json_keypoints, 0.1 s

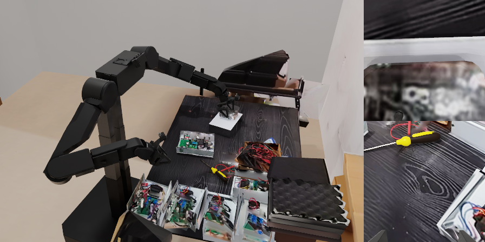R 417 -184 238, 55 56 -62, 71 -70 0, 49. L 521 526 83, 45 -5 -89, -13 -99 0, 83. Base. Camera 933 -1241 1244, -32 76 -56, 92 38 0
{"right": {"points": [350.9, -250.2, 313.0, 392.6, -159.1, 238.4, 441.9, -207.9, 238.6]}, "left": {"points": [466.4, 532.7, 189.8, 514.3, 475.1, 82.8, 527.4, 577.4, 83.3]}, "base": [0.0, 0.0, 0.000]}

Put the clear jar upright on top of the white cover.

{"right": {"points": [351.1, -250.2, 313.0, 392.5, -158.8, 238.3, 442.4, -208.3, 238.6]}, "left": {"points": [464.1, 536.2, 184.9, 514.3, 495.8, 78.1, 521.8, 563.5, 77.7]}}
